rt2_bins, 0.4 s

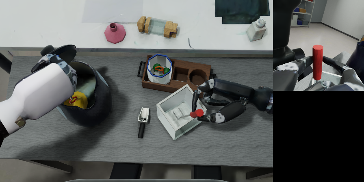R 335 -68 121, -63 77 -11, 73 63 26, 14, tips 0 102 165, -2 140 179, -10 98 117, -31 99 119, -48 100 120. L 395 216 253, 89 22 -41, 18 -97 -15, 15, tips -7 115 157, -7 157 166, 8 110 110, 33 113 109, 41 115 111. Camera 148 -3 849, 31 9 -95, 5 -100 -8

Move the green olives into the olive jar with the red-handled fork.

0 127 128 127 128 128 128 255 128 128 128 128 128 128 128 128 128 128 128 128 128 128 128 128 128 128 128 128 128 255 128 128 128 128 128 128 128 128 128 128 128 128 128 128 128
